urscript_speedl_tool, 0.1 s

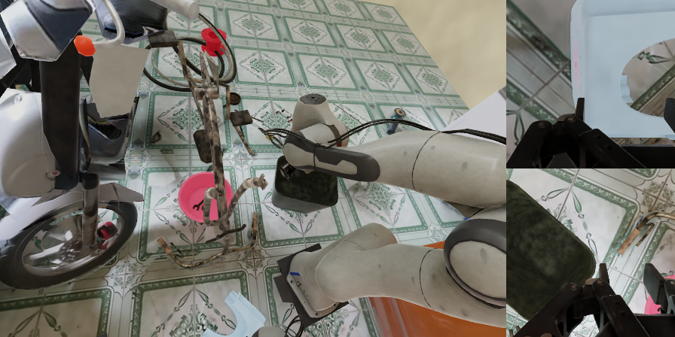R 294 733 402, 16 97 -17, -85 5 -53, 40. L 183 948 -151, -24 96 17, -80 -29 52, 76. Camera 1218, 16 86 49, 98 -19 0

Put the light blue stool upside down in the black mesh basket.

speedl(in_tool([0.199, 0.154, -0.130, 0.07, -0.09, -0.20]), a=5) # right
rq_move(140) # right
speedl(in_tool([0.039, 0.270, -0.070, -0.01, 0.10, -0.24]), a=5) # left
rq_move(32) # left
